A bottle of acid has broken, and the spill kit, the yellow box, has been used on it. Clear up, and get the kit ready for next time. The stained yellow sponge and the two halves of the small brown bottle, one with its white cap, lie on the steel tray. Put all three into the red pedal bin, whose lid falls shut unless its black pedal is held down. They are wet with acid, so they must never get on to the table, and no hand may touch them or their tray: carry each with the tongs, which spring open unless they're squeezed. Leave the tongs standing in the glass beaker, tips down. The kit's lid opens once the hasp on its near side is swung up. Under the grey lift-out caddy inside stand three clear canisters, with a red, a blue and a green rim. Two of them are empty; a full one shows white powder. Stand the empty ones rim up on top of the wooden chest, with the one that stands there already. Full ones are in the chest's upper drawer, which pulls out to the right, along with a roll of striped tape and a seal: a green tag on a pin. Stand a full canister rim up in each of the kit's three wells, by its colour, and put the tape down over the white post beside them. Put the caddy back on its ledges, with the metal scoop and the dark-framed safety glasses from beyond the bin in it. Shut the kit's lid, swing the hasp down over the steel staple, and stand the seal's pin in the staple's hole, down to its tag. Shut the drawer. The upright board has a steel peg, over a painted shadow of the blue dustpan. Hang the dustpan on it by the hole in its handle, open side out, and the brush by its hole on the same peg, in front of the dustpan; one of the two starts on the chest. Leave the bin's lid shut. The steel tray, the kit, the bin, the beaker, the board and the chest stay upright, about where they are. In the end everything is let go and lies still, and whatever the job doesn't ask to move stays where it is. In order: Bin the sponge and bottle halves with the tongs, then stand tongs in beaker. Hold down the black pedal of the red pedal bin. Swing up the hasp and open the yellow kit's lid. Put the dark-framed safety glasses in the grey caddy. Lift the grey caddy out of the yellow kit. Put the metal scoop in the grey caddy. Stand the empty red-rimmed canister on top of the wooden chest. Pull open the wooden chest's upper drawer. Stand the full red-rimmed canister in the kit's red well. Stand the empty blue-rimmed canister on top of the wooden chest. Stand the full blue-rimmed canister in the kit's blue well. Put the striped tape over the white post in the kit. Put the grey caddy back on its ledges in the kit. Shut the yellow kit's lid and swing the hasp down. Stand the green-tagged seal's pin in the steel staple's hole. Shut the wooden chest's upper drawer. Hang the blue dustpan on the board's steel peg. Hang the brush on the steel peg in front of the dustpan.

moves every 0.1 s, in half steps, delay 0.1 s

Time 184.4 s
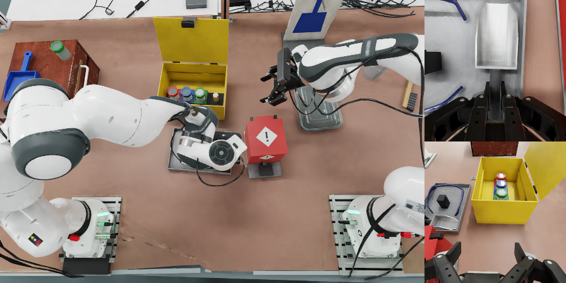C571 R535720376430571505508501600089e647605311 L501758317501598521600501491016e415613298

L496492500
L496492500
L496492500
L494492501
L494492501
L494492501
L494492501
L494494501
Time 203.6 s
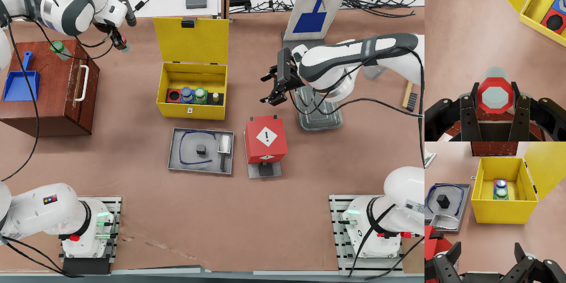C571 R535720376430571505508501600089e647605311 L408689413497598521539520410046e373594290

L449472604515478495490
L461480596513484495490
L455482592511482495490
L448484591508478494490
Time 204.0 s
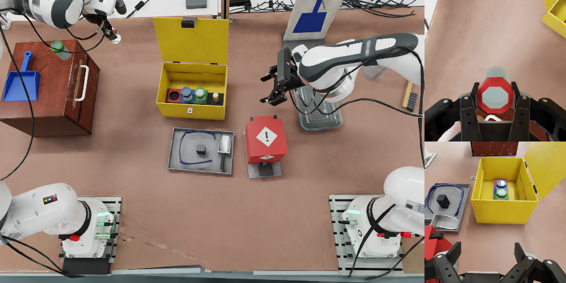C571 R535720376430571505508501600089e647605311 L399685421495596526550525417046e371595292

L436482595508474494490
L447486585507480496490e481528556
L439488575504478496490e482526554
L433490567502474495490
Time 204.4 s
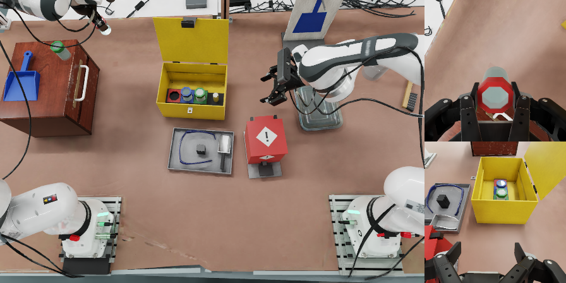C571 R535720376430571505508501600089e647605311 L389682428493596529561527426046e369596294

L427490564499470494490
L447494556499478494490
L445500550496478493490
L438504542493474490490
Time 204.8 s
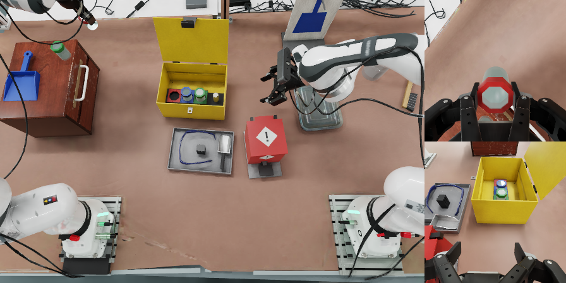C571 R535720376430571505508501600089e647605311 L379680431491595528571526434046e368597296

L427504537490470489490
L419506530489468488490
L413508524488468486490
L417512517488470486490
